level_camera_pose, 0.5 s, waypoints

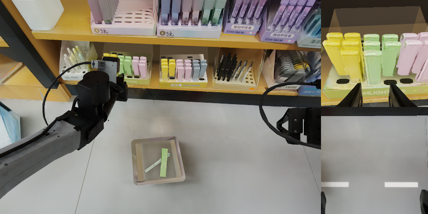R 312 369 181, 2 87 49, 100 1 -4, 98. L -141 472 411, 10 32 94, 99 0 -11, 29. Camera 678, 0 85 53, 100 0 0
R578592295502587549600501496098 L465618353510532594599500489029

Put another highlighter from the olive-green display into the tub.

L465618363510531595599501489028
